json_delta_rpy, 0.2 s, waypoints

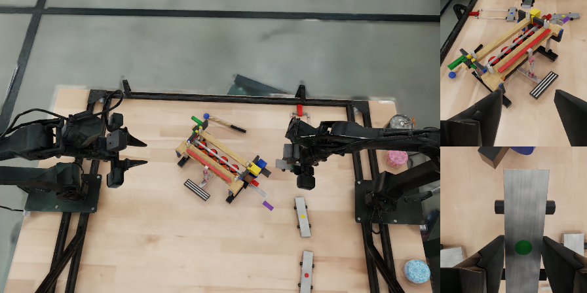R 90 -202 94, 5 28 -96, 100 -4 4, 27. L 47 229 243, 16 -79 -59, -99 -14 -8, 42. Camera -305 29 1070, 42 0 -91, 3 -100 2

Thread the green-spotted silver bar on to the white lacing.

{"right": {"position": {"x": -5.3, "y": -39.1, "z": -38.3}, "rotation": {"roll": -12.6, "pitch": 1.7, "yaw": 0.9}, "grip": 0.00}, "left": {"grip": 0.53}}
